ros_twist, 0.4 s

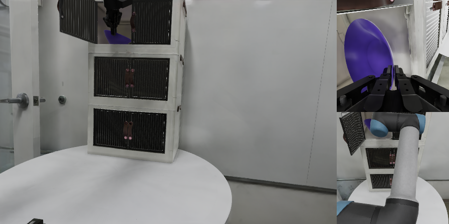R 896 62 645, 60 23 -77, -80 17 -58, 5. Camera 45 -376 351, 98 16 -11, 17 -98 5

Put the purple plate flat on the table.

twist: {linear: {x: -0.097, y: -0.007, z: 0.075}, angular: {x: 0.96, y: 0.01, z: -0.02}}
gripper: {position: 0.000}
